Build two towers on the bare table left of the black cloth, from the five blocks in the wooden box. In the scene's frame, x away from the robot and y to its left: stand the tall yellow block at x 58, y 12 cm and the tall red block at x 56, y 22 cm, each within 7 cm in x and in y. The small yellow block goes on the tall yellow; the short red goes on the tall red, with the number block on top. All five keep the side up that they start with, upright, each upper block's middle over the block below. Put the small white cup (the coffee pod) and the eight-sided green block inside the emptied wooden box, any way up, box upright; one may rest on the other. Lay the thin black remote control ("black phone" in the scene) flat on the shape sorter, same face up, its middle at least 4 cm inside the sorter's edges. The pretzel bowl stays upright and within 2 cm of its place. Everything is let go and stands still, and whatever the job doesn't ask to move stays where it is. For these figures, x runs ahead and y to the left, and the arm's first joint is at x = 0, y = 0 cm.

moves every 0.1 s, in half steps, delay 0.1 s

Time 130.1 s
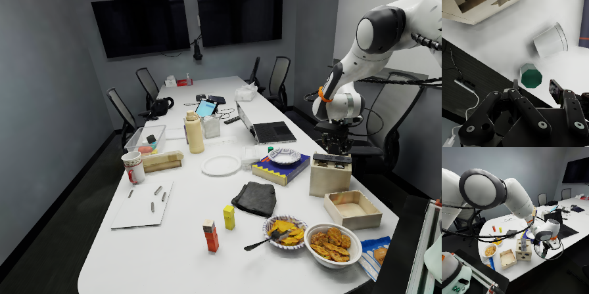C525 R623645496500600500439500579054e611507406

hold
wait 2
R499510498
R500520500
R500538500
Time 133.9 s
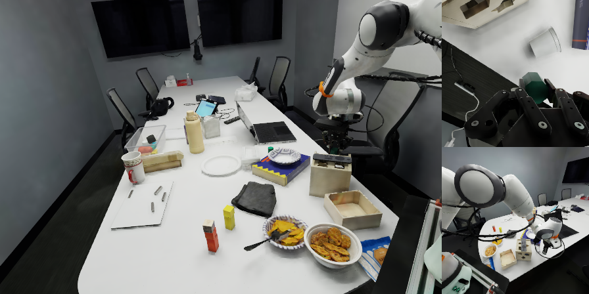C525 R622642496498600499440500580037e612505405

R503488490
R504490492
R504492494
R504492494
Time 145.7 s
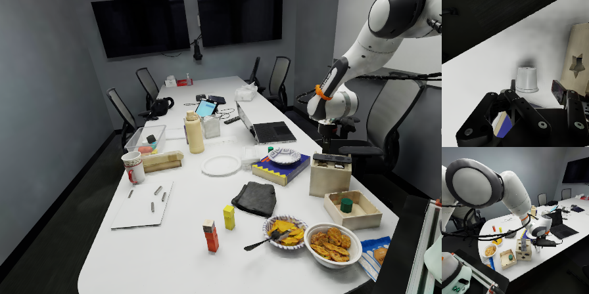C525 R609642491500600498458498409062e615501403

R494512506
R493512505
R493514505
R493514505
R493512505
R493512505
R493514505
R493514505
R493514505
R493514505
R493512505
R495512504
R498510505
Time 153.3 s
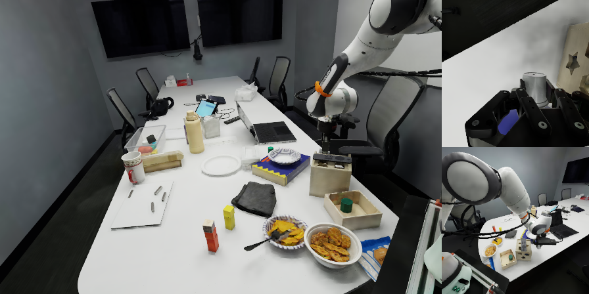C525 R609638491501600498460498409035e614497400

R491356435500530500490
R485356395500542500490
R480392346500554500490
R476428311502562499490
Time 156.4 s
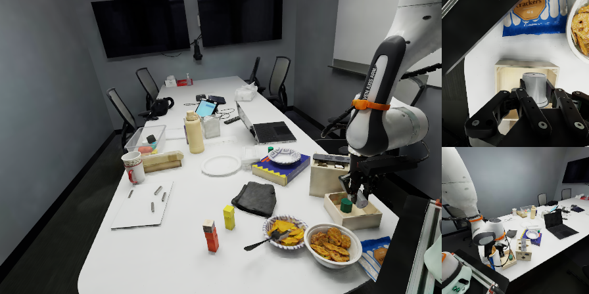C525 R599634402501600493400501494035e608467362

R497506514
R498504507
hold
hold
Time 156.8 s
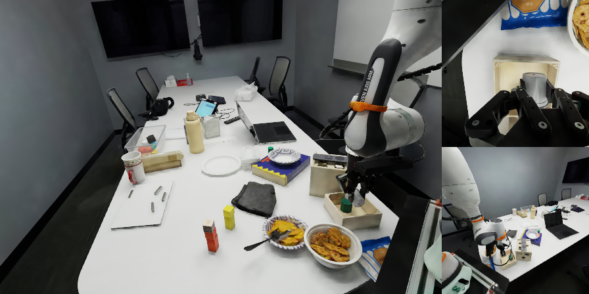C525 R598635404501600494400501495035e608468365

hold
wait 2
R500510500
R500522500504500501490
R500546500507500502490
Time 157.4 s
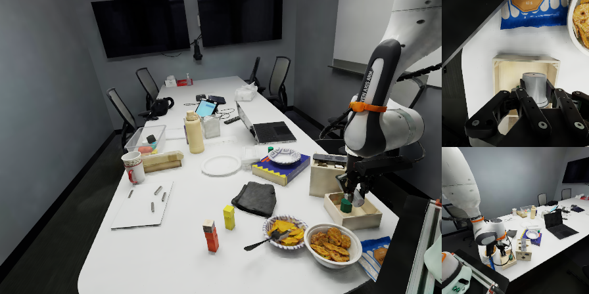C525 R598635405501600495400501495035e607469366

R501568496510500503490
R503582490507500502490
R502588489
R502576493
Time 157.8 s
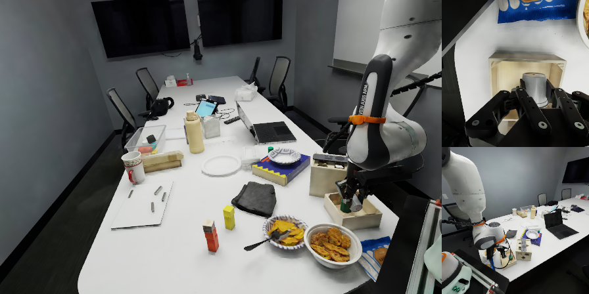C525 R598642405500600500400500495035e604475375

R500562500
R497540503
R497524503
R496512501498502501514
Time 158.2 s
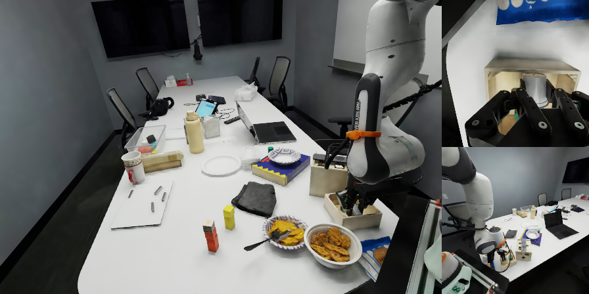C525 R598650404500600500400500494035e601482385

R496506501498502501509
R496502499500502500509
R496502499
R497502497
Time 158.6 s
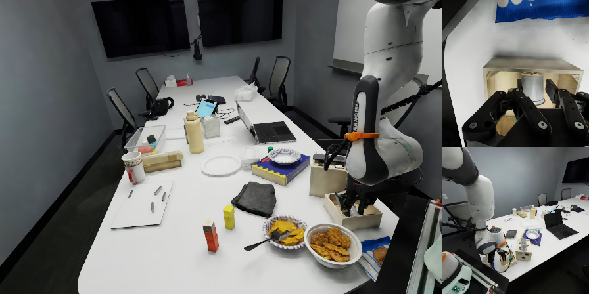C525 R598651405500600500400500495043e601483386

R497502497
hold
hold
hold
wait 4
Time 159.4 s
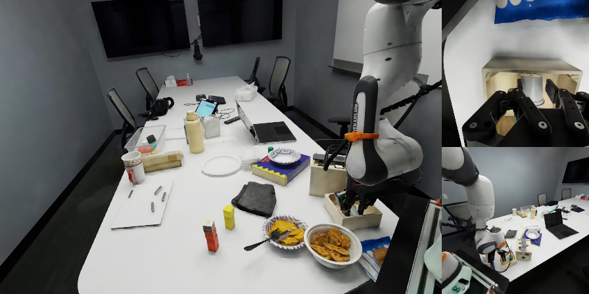C525 R598651404500600500400500495043e601483386

hold
hold
hold
hold
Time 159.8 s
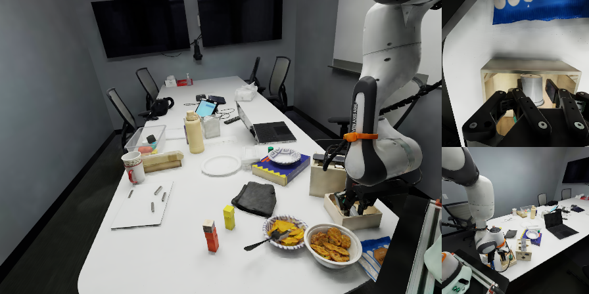C525 R598651404500600500400500496043e601483386

R504494494498498501500
R504488488
R506472487
R506454487
R505402490496498499500
R506356487
R505310490491498499540
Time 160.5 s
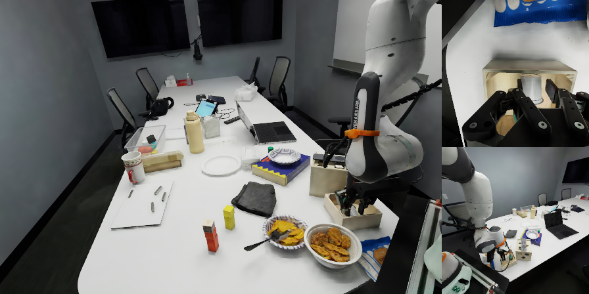C525 R598647404501600498400501496043e603479380

R505280485489498500540
R501262515501498504540
R498252554517500507531
R506284593519500506522
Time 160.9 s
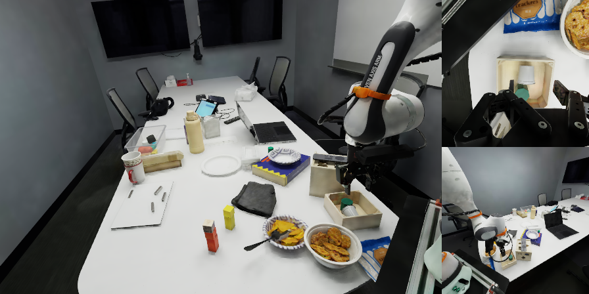C525 R598623406502600492400501495071e612464351

R523328611511502500512
R536384623
R542426638496500495500
R541456624494498494500
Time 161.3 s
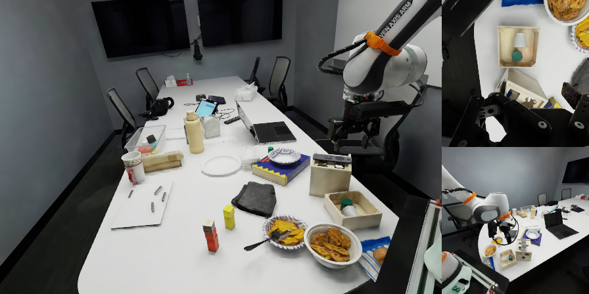C525 R596596423498600502400498496087e621462330

R537476608492498495500
R529494568490498495500
R524500536490498495500
R520502514492498496500
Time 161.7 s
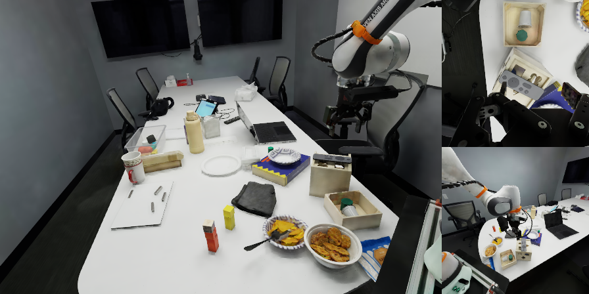C525 R599592438499600501400499495087e618462339

R520498503492500496500
R519496499495500498500
R518494498
R518494498
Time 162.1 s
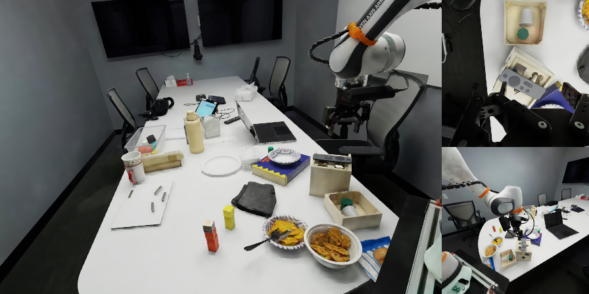C525 R599592439499600500400499495087e617462341

R518494498
R518494498
R518494498
R518494498
R515496499
R510498498
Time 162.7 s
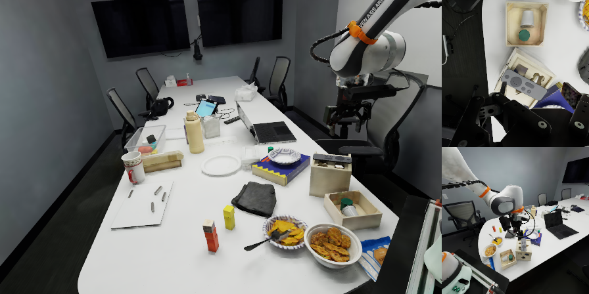C525 R600592439500600499400500496087e617462341

R506498498
R506498498
R504498499
R504498499
R504498499
R504500499
R504500499
R504500499
R504500499
R504498499
R504498499
R504498501
R504498501
R504498501
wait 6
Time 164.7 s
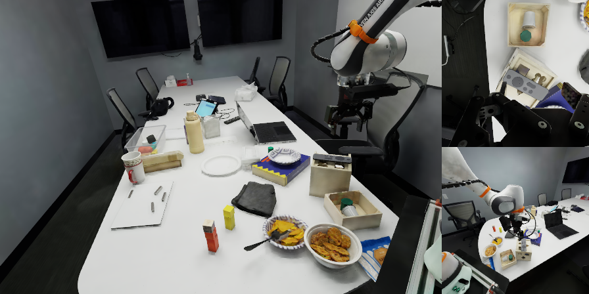C525 R601592439500600498400500495087e618462341

done
